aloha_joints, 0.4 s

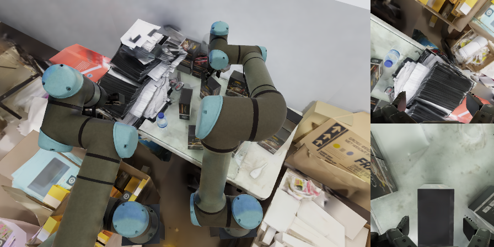R joints 82 -66 82 -108 -90 -40, 664 -167 176, 1 0 -100, -55 84 0, 80. L joints 74 -126 113 -103 -82 -14, 370 279 409, 46 2 -89, -1 100 2, 87. Camera -103 23 1041, 50 -3 -86, -6 -100 0
[1.283, -2.205, 1.968, -1.794, -1.431, -0.245, 1.00, 1.433, -1.147, 1.437, -1.879, -1.574, -0.703, 0.91]

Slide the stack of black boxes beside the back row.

[1.283, -2.205, 1.968, -1.794, -1.431, -0.245, 1.00, 1.434, -1.133, 1.461, -1.914, -1.575, -0.703, 0.92]
